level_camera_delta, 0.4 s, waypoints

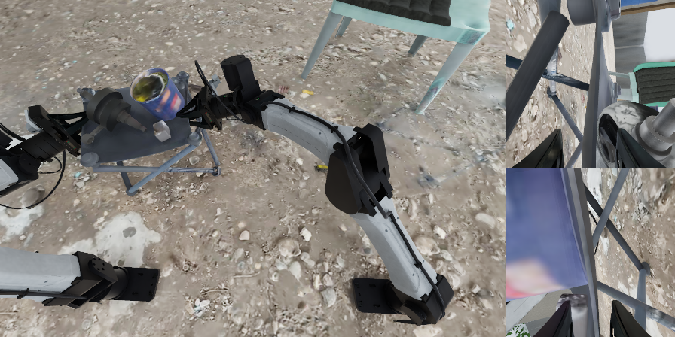R -184 401 354, -97 22 -12, 23 97 -5, 26. L -439 406 347, 54 15 83, 19 -98 5, 36. Camera 573, 0 90 45, 100 0 0

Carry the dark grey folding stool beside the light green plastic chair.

R500500499500500500501 L500497500500500500501
